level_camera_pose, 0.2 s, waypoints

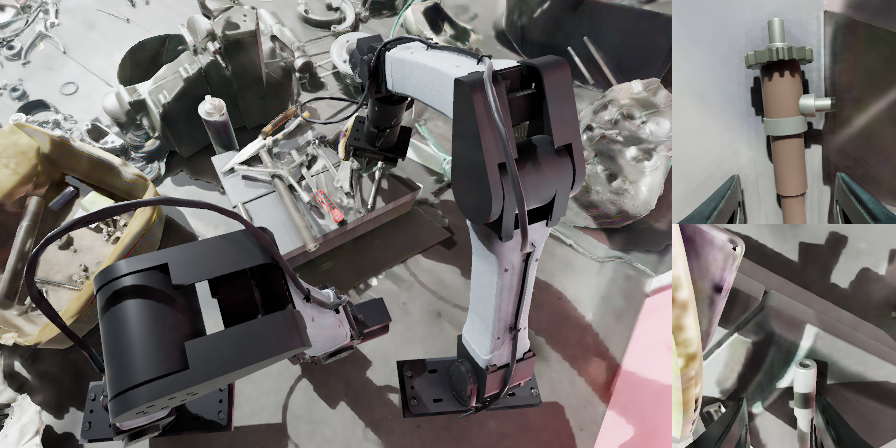R 94 607 410, 0 100 0, 97 0 -26, 34. L -57 707 131, -31 90 30, 68 0 73, 47. Camera 728, 3 91 42, 100 -3 0
R523652352500600500597500474034 L486677283469590530568500573047

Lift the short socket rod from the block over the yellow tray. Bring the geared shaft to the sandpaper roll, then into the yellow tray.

R525656352501600499596498473032 L483679284467590529568501573046
